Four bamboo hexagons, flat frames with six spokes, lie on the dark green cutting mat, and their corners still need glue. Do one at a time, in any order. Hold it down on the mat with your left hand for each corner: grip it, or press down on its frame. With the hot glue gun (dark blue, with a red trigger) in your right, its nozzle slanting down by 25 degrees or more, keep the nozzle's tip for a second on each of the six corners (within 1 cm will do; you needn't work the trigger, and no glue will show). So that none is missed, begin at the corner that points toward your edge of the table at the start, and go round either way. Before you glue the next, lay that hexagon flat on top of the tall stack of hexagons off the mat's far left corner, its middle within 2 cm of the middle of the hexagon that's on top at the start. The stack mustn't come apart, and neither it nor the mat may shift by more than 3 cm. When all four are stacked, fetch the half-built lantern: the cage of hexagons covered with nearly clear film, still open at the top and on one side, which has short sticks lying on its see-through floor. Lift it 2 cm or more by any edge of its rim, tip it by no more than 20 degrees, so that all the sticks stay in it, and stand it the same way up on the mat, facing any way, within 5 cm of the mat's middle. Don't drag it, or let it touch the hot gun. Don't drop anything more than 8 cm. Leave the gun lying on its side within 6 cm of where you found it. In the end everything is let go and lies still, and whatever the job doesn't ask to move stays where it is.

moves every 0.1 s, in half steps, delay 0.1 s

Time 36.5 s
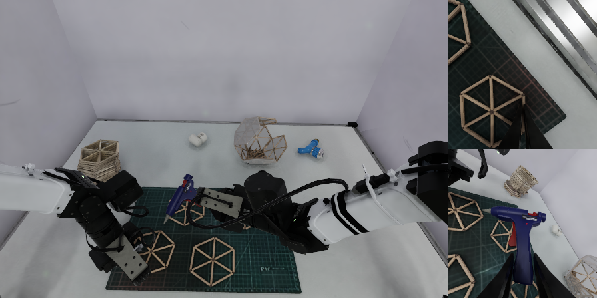C541 R488621347426540554527444579030 L447642311531593480435506424004

R482552508491490486490 L503510505
R483538507492490491490 L503510505
R483528507495492493490 L503510505
R486528504494492495490 L503510505
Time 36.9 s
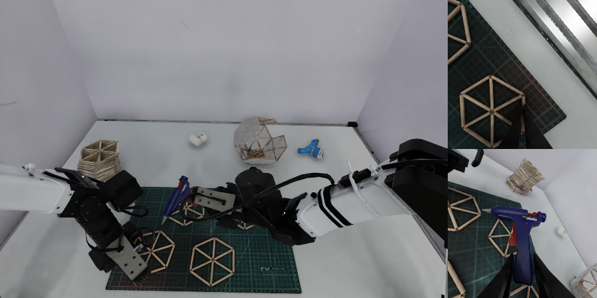C541 R485623350426543552524445580030 L447642311531593480435506424004

R489536501495492493490 L503510505
R491542498494492492490 L503510505
R493542499494494492490 L503510505
R495538496494494495490 L503510505
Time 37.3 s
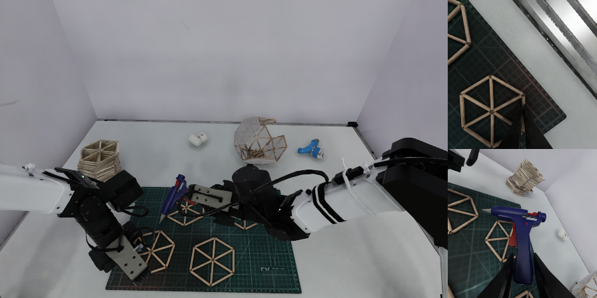C541 R483625351426544550522445581030 L447642311531593480435506424004

R497532495494494495490 L503510505
R498528493495496496490 L503510505
R498524493495496496490 L503510505
R498524493495496496490 L503510505
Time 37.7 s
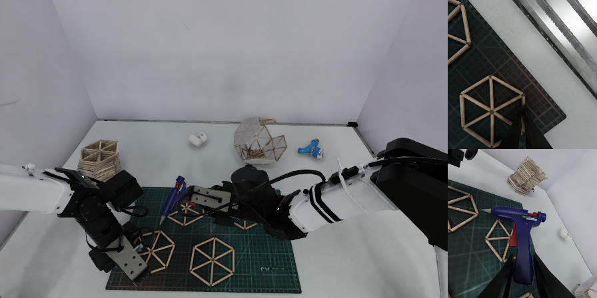C541 R483626351426545550521445581030 L447642311531593480435506424004

R498524493495496496490 L503510505
R498522493495496496490 L503510505
R500514494 L503510505
R500506497 L503510505
L503510505
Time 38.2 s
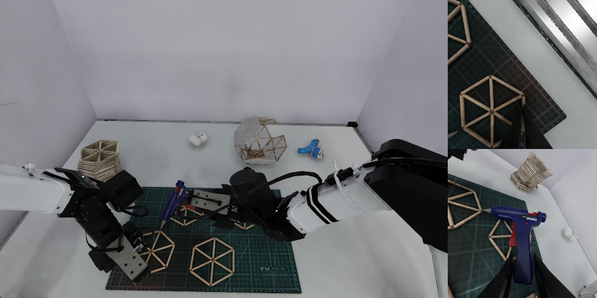C541 R483629350426547547519447582030 L447642311531593480435506424004

L503510505
L503510505
L503510505
L503510505
L503510505
L503510505
L503510505
L503510505
L503510505
L503510505
R477488496500498500490 L503510505
R456480493500494500490 L503510505
R450476491500494500490 L503510505
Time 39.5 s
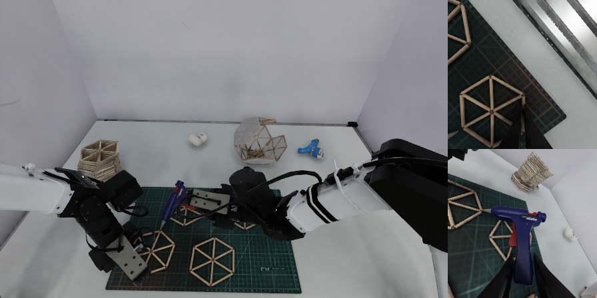C541 R481628351425547547519447582030 L447642311531593480435506424004

R451490486500492500490 L503510505
R456512475498492496490 L503510505
R461526474495492493490 L503510505
R466526475495494493490 L503510505
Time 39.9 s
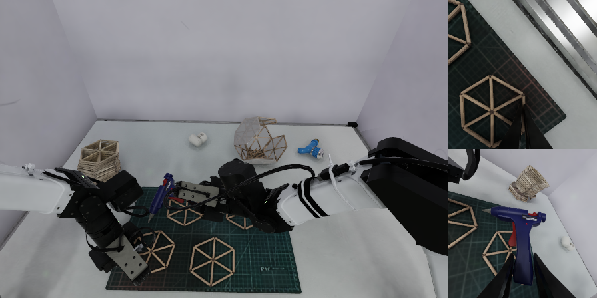C541 R474625351423545546517446582030 L447642311531593480435506424004

R472516481498494496490 L503510505
R473508482 L503510505
R479506484 L503510505
R480512483498496499490 L503510505
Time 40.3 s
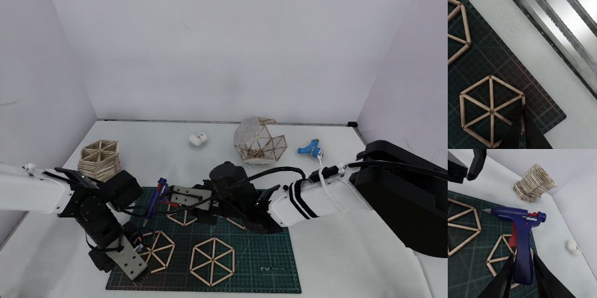C541 R471626351423546544515446583030 L447642311531593480435506424004

R482516484 L503510505
R482518484498494499490 L503510505
R485514484 L503510505
R488508484 L503510505
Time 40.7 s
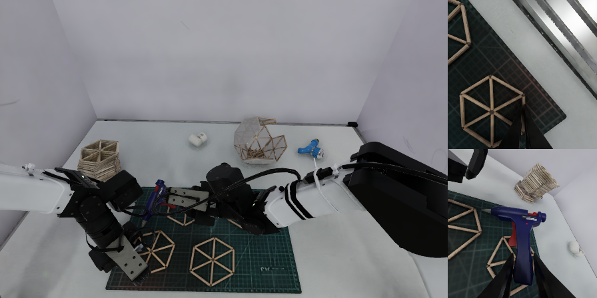C541 R470629351423547543514447583030 L447642311531593480435506424004

R488502484 L503510505
R489500485 L503510505
R489502485 L503510505
R491502486 L503510505
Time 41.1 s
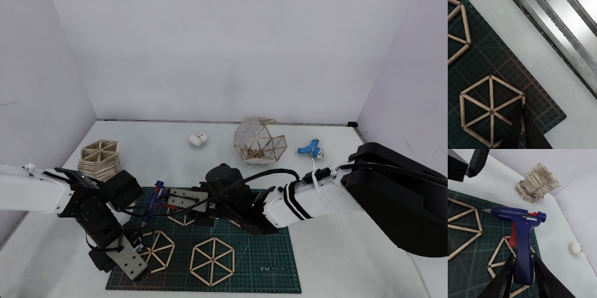C541 R469629350423547543514447584030 L447642311531593480435506424004

R494504489 L503510505
R497502495 L503510505
L503510505
L503510505
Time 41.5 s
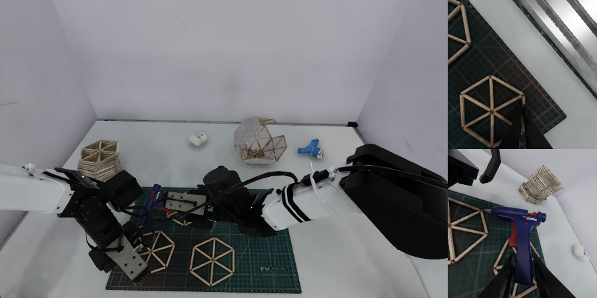C541 R468629348422547541512447584030 L447642311531593480435506424004

L503510505
L503510505
L503510505
L503510505
L503510505
L503510505
L503510505
L503510505
L503510505
L503510505
R493492481500498500490 L503510505
R486486464500494500490 L503510505
R484484460500494500490 L503510505
R486486456500492500490 L503510505
R492488461 L503510505
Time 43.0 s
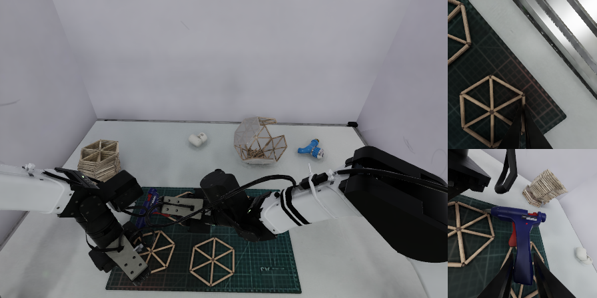C541 R465629343421547538509447584030 L447642311531593480435506424004

R498488469500496500490 L503510505
R500490473 L503510505
R501490474 L503510505
R503490476500498500490 L503510505
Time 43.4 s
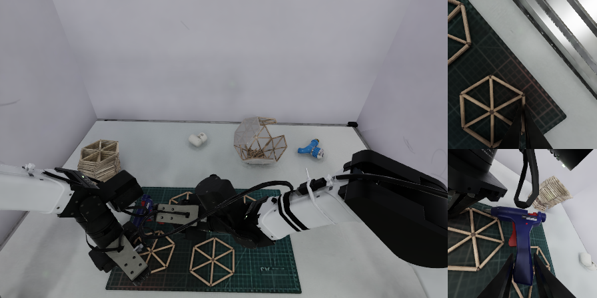C541 R463629339420547536506447585030 L447642311531593480435506424004

R506490481 L503510505
R506496484 L503510505
R507498485500498500490 L503510505
R509498487 L503510505
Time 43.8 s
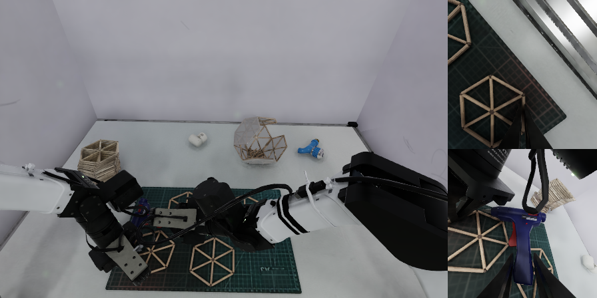C541 R463629337419548535505447585030 L447642311531593480435506424004

R509498489 L503510505
R508496491 L503510505
R507494492 L503510505
R507494492 L503510505
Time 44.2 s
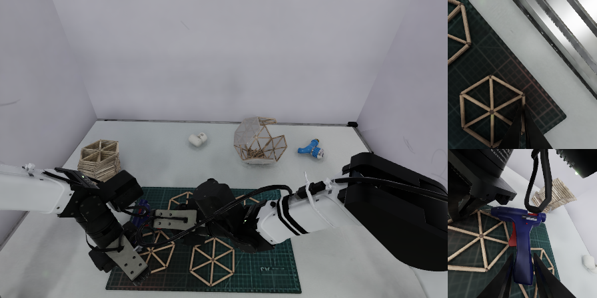C541 R463630337419548535505447585030 L447642311531593480435506424004

R507494492 L503510505
R507494492 L503510505
R505492494 L503510505
R507492495 L503510505
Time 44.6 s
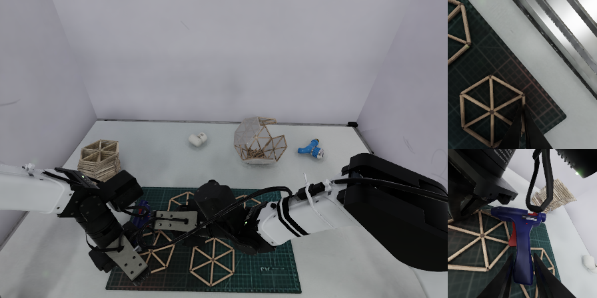C541 R463630337419547535505447584030 L447642311531593480435506424004

R505494497 L503510505
R504496498 L503510505
L503510505
L503510505
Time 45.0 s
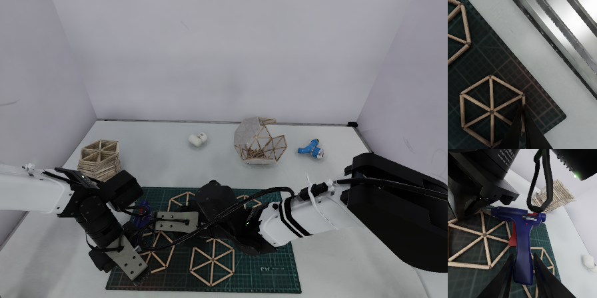C541 R464629336419547534505447585030 L447642311531593480435506424004

L503510505
L503510505
L503510505
L503510505
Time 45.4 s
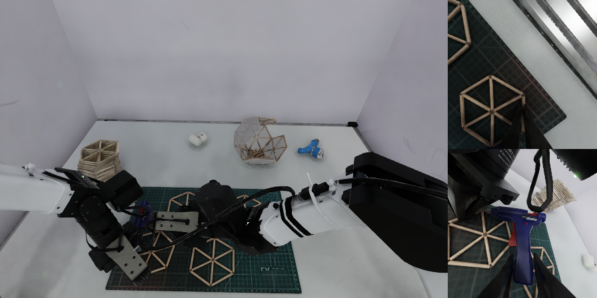C541 R464629336419548534505447585030 L447642311531593480435506424004

L503510505
L503510505
L503510505
L503510505
L503510505
L503510505
L503510505
L503510505
L503510505
L503510505
L503510505
R505492512 L503510505
R513488525 L503510505
R524478542 L503510505
R535470560 L503510505
R549456566502504501490 L503510505
R555446559503506503490 L503510505
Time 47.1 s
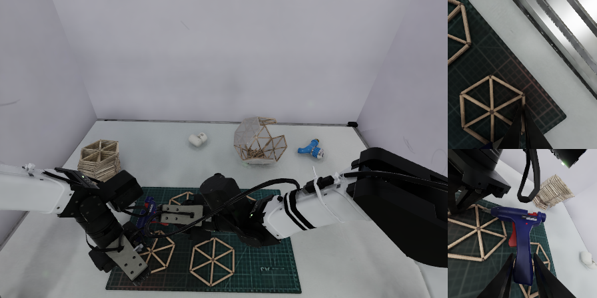C541 R469628343421549536506448585030 L447642311531593480435506424004

R558442537502506504490 L503510505
R564450521502508504490 L503510505
R573474516500510500490 L503510505
R581492520497514497490 L503510505
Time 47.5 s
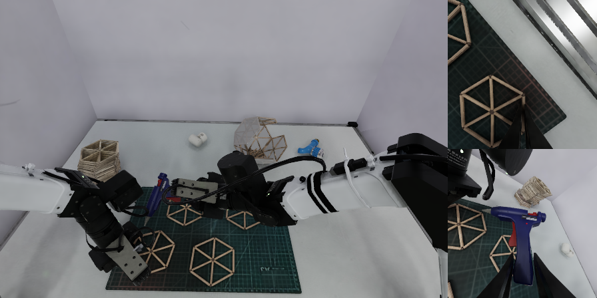C541 R477616349421545541512446583030 L447642311531593480435506424004

R586506529497516497490 L503494505
R588514536497520497490 L503480505
R588514539498522499490 L501452508
R586512541500522500490 L499424510503502500500
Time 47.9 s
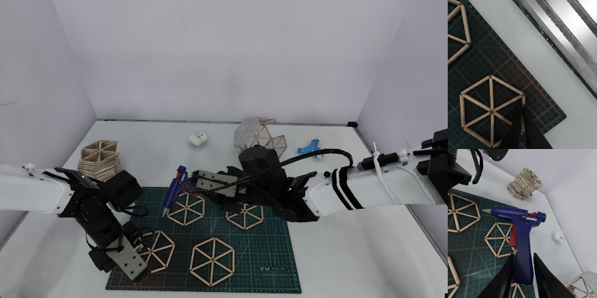C541 R489616353425548546518447583030 L447642310531593480435505424004

R582506542500522503490 L493402523504496498500
R583500545503524505490 L487394531504492498500
R580500545503524505490 L472402539500486500500
R580502545503522505490 L462412541496482502500
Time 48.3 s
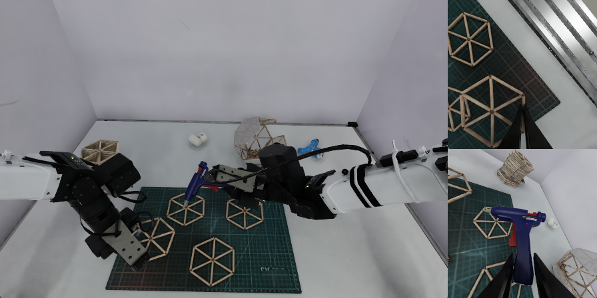C541 R501617359431549554525447581030 L447629316533593484439508421004

R577512546502518507490 L457418540494480500500
R577520546502514507490 L459418541496482499500
R553518530502508507490 L462416541495482496500
R525510514503502505490 L465414541497482495500
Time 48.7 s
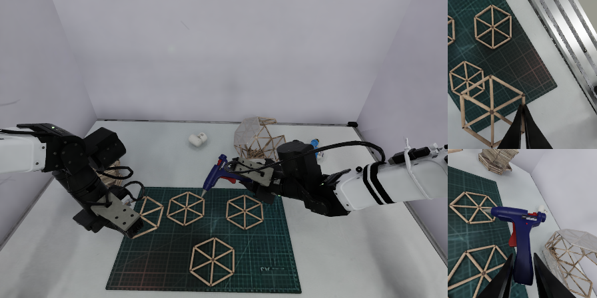C541 R514619366437549560534447578030 L441619324535593487450507414004

R501504498503496505490 L466422536494484495500
R494504495503494505490 L471432528493486496500
R495506493502494504490 L476444522493490496500
R497508495502496504490 L485460508494496498500
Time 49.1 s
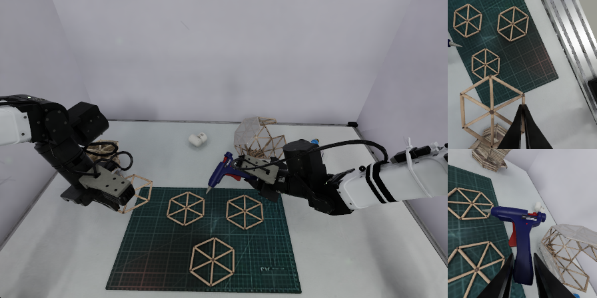C541 R514618367436547561534447577030 L437610331537592490460506409004

R500510494 L489464506495496496500
R500510497 L489466506
R500510500 L489464512498496496500
R500508500 L488464514
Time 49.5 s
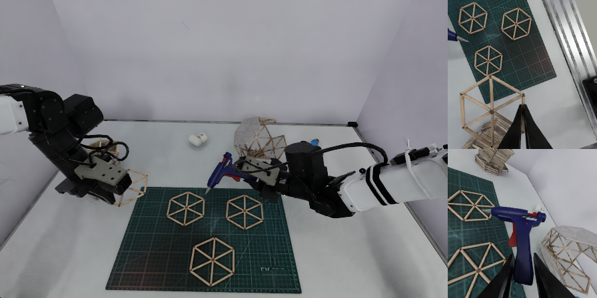C541 R514618366434545560534446577030 L435607333538592490464505407004

R502512501 L491466511498498496500
R503514500 L492468509498498496500
R503514500 L492470509498498496500
R503512500 L493470508
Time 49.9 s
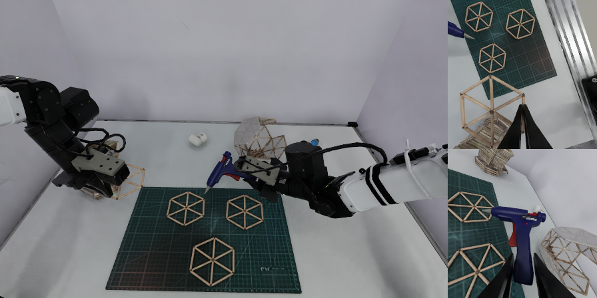C541 R513618366434545560534446577030 L434604335538592490466504406004

R503508500 L495474506
R503506500 L497478503
R503504500 L497482500
R503504500 L498482499
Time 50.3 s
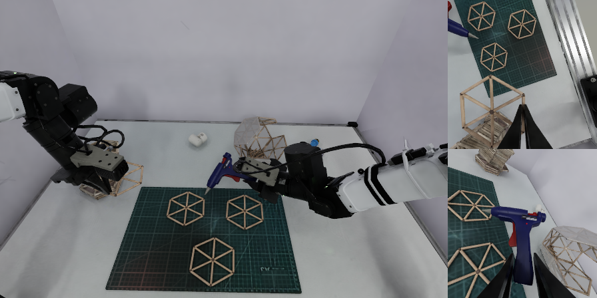C541 R513619366434545560534447577030 L433603335538592490467503406004

L499482502
L499482502
L499484502
L500490500
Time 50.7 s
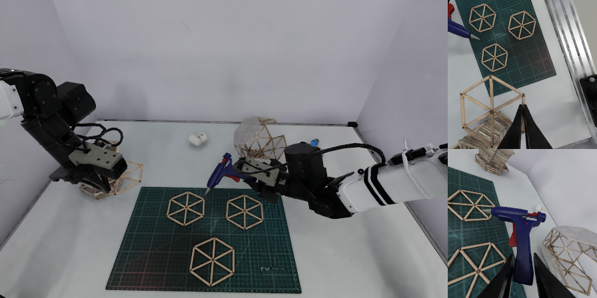C541 R514619366434545560534447577030 L433601336539591490467504406004

L500496497
hold
hold
hold
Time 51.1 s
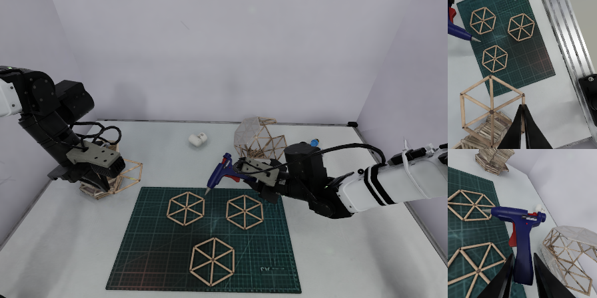C541 R514619366434545560534447577030 L433601335540591489466504406004

hold
L491500513500496500500
L479500527500494500500
L464500548500492500500
L455502561500490500500
L449502567500492500500
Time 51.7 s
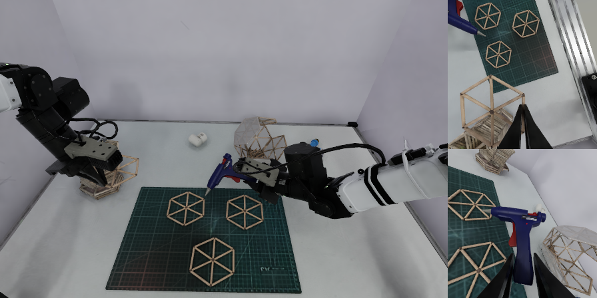C541 R514620366434546560534447578030 L428601342540591492471504404004

L448502566498492499500
L448500563498494499500
L447500560498494499500
L447500560497494500500
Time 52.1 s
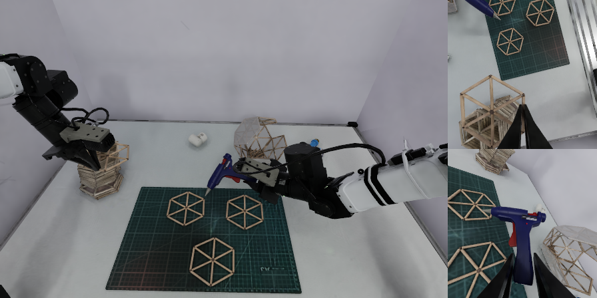C541 R514620366434546560534447578030 L419601354541591495477505403004

L449500562496494499500
L450500560496494499500
L449502559494492498500
L458522543494494498500
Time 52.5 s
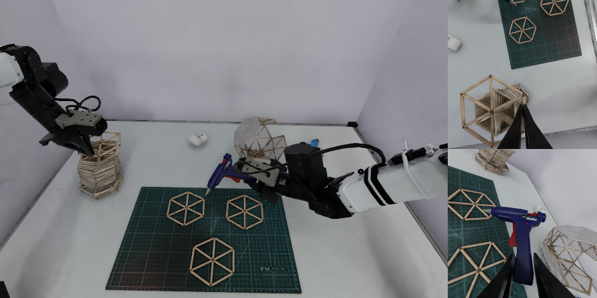C541 R514620366434546560534447578030 L410601367542591497482505402004

L468542531494496498500
L486550509493500499500
L496548505
L503544500
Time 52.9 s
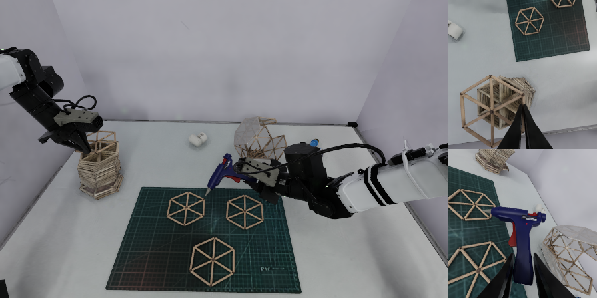C541 R514620366434546560534447578030 L406606371543590496484503401004

L503542497
L501532498
L503522500
L501516498
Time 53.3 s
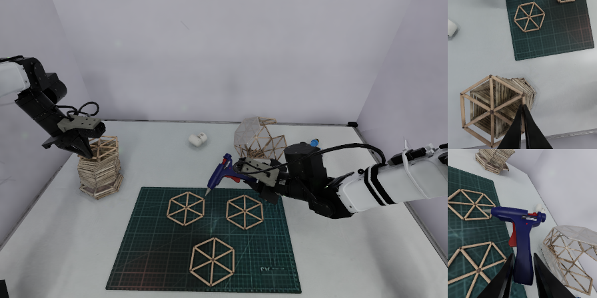C541 R514620366434546560534447578030 L406609371543590496484503401004

L504514495
L502514494
L504514493
L502510494497500500515
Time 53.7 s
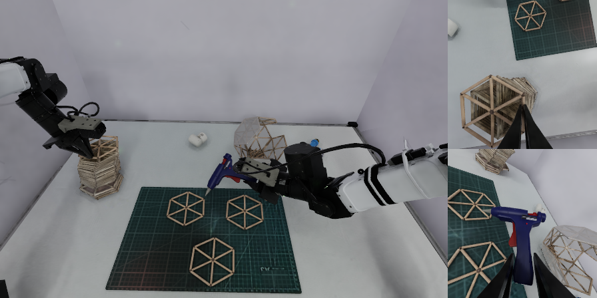C541 R514620366434546560534447578030 L406610371543590496484503401004

L503506497500500500515
L501502498500500500511
hold
L503496500
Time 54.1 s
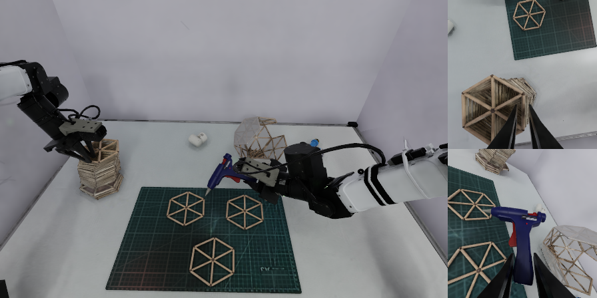C541 R514620366434546560534447578030 L406612371543590495484502401018

L503496500
L503492500
L500490500
L500474500
L500460500
L512438495503502500500
L526426488503504500500
L549442471502508501500
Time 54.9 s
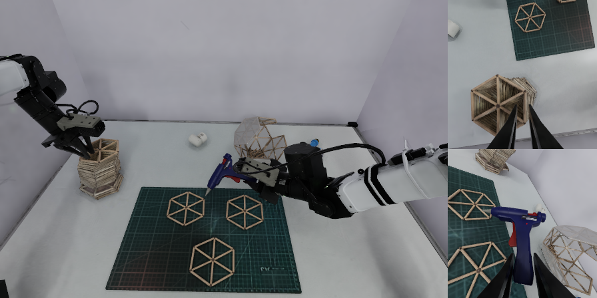C541 R514620366435546560534447578030 L406607371543590497483504401018

L569454460503512503500
L582466455506514502500
L580474453506512502500
L575484462509510502500
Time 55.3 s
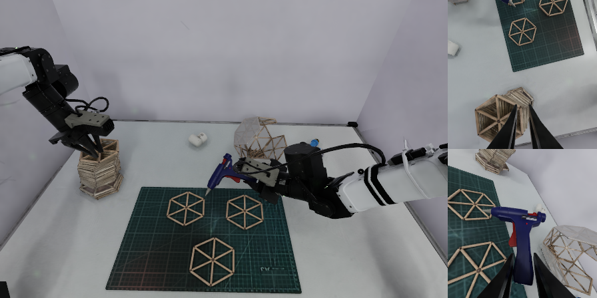C541 R514620366435546560534447578030 L419602365542591493473505404018

L573490468510508504500
L573498471510506504500
L575502472511506502500
L570512474513504503500
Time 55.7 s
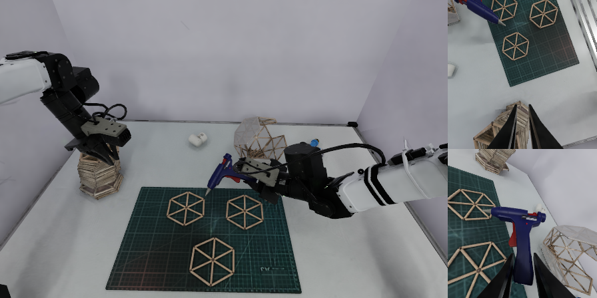C541 R514620366435546560534447578030 L432603358541591491465506406018

L568518477513504503500
L565526483513502503500
L561530487513502503500
L559538490513500506500
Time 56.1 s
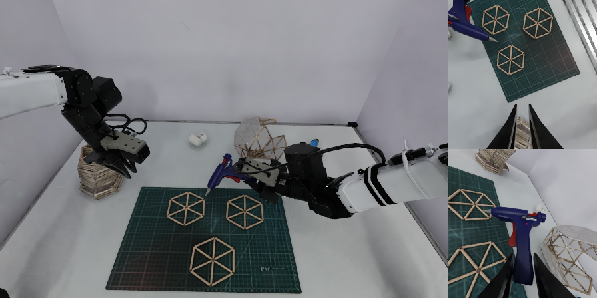C541 R514620366435546560534447578030 L443608351541591489459507409018

L556542493515498505500
L556542493515498505500
L556542496516498503500
L558540497516498503500
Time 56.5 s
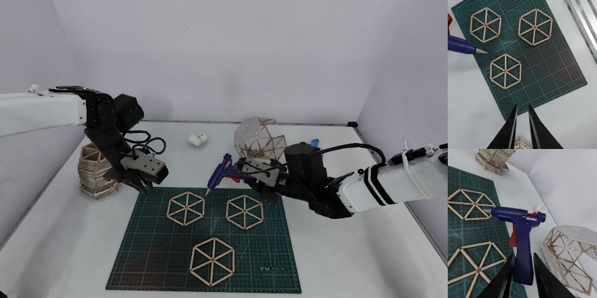C541 R514620366435546560534447578030 L453617346539591488455507411018

L559540499517498502500
L540526506514496502500
L536528510514496502500
L532528512511494502500
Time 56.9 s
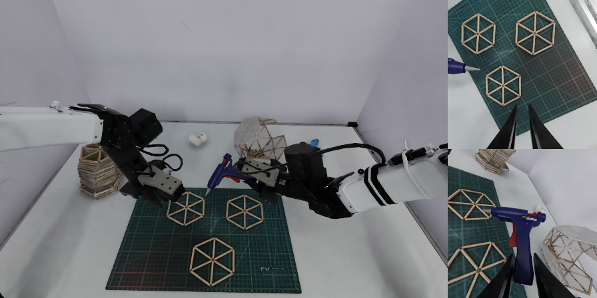C541 R514620366435546560534447578030 L461622342539592490452511413018

L530536508510496504500
L524530505507496504500
L516534509506494505500
L507534514506492505500
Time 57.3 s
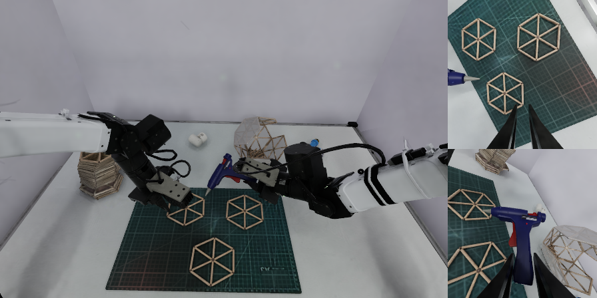C541 R514620366435546560534447578030 L465625341539592492451513414018

L504536514506494505500
L504536511505494507500
L505532512505496504500
L505530512505496504500
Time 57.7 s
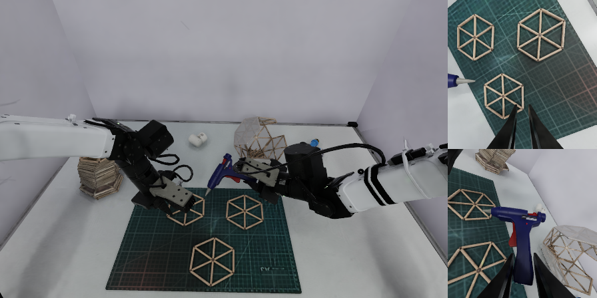C541 R514620366435546560534447578030 L466629341539592492452513414018

L505530510505496504500
L505528510505496504500
L503524508503494505500
L501518511503494505500
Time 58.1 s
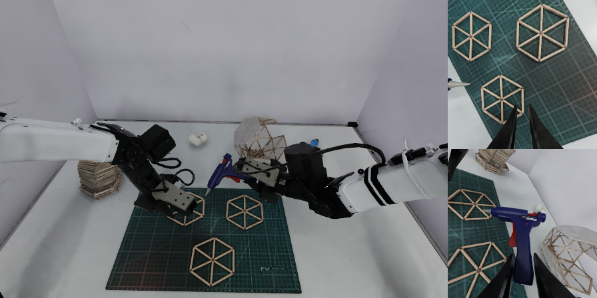C541 R514620366435546560534447578030 L467632341539592492451514414018

L498514511503494505500
L498512511503494505500
L498512511503494505500
L496512510503494505500
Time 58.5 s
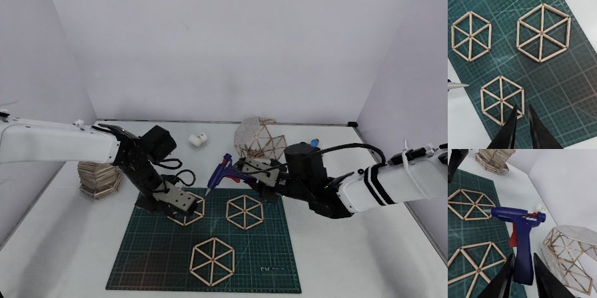C541 R514620366435546560534447578030 L467632341539592493452514413018

L498510509503496505500
L498506506
L500504503
hold
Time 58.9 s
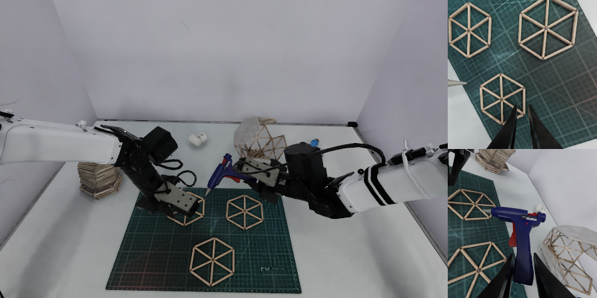C541 R514620366435546560534447578030 L467633342537593495453514413018

hold
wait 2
R494502492 L502516501
R487504481 L504534501
R478510465 L504544501
